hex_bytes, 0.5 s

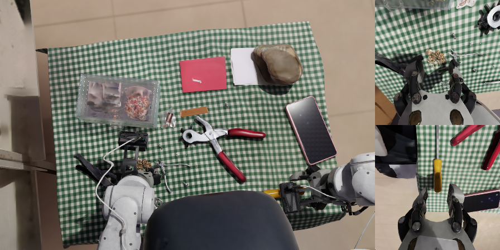R 276 1223 28, -42 90 -7, -15 1 99, 49. L -118 1271 82, 2 93 37, 100 0 -6, 59. Camera 1301, 0 99 15, 100 0 0

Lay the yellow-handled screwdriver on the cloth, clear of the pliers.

8008008008008008009427DB7FF87980080080080A
